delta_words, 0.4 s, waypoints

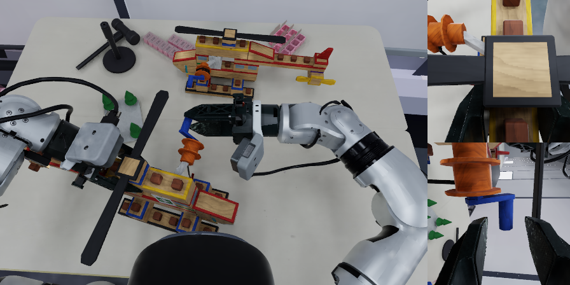R -31 406 223, -99 12 6, -12 -99 4, 33. L -110 420 135, 74 63 -23, -30 1 -95, 31. Camera 700, 0 91 42, 100 0 0

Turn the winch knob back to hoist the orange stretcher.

R left 3 near 2 ccw 1 close 33 L right 0 close 31
